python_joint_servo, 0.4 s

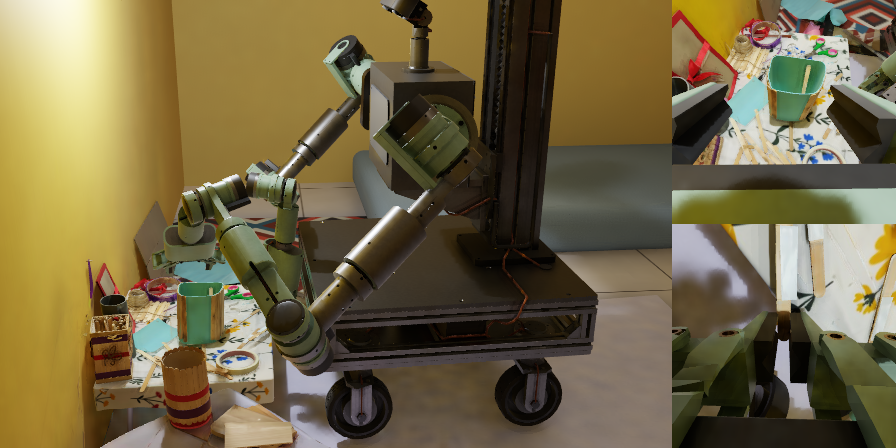R joints 145 -105 -137 -80 31 118 26, 365 -27 27, 12 -10 -99, 75 -64 16, 8. L joints 44 64 -50 -105 -72 62 17, 549 101 227, 9 -75 -65, -99 -12 -1, 68. Torso joints 46. Base. Head 0 58. Camera 437 1645 876, -12 -93 -34, -99 13 0
right.servo_j([2.533, -1.840, -2.393, -1.401, 0.537, 2.065, 0.450])
right.gripper.move(0.008)
left.servo_j([0.767, 1.109, -0.870, -1.834, -1.261, 1.090, 0.302])
left.gripper.move(0.068)
torso.move(0.046)
base.move(0.000, 0.000, 0.000)
head.move(0.000, 1.011)

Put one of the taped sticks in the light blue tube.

right.servo_j([2.551, -1.840, -2.374, -1.408, 0.553, 2.090, 0.457])
right.gripper.move(0.004)
left.gripper.move(0.070)
